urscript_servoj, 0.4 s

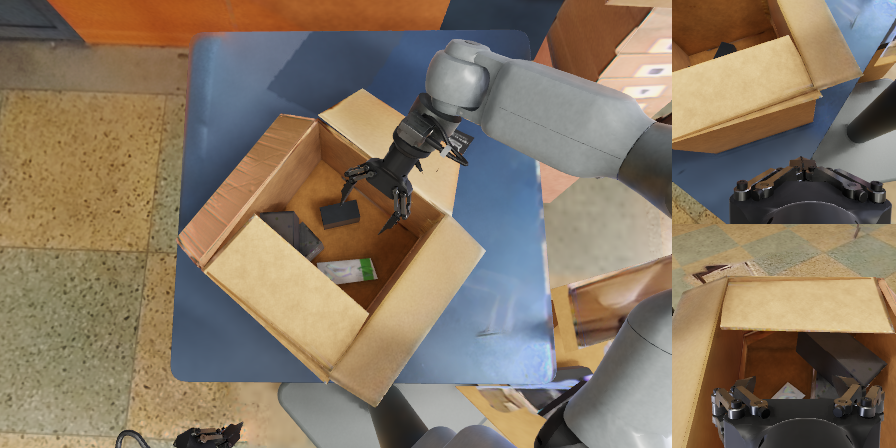R joints 82 44 -144 84 81 24 -73, 444 -243 339, -11 67 -73, 99 16 0, 89. L joints -106 -52 123 -118 -73 19 59, 325 128 427, -1 -34 -94, -98 17 -5, 0. Camera 357 -101 1138, 13 -12 -98, -68 -74 0
servoj([1.4236, 0.7757, -2.5162, 1.4671, 1.4142, 0.4139, -1.2773]) # right
rq_move(1) # right
servoj([-1.8439, -0.9030, 2.1487, -2.0642, -1.2706, 0.3265, 1.0321]) # left
rq_move(255) # left

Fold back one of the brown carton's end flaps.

servoj([1.4221, 0.7821, -2.5027, 1.5043, 1.4232, 0.4056, -1.2544]) # right
rq_move(0) # right
servoj([-1.8473, -0.8976, 2.1628, -2.0243, -1.2508, 0.3095, 1.0623]) # left
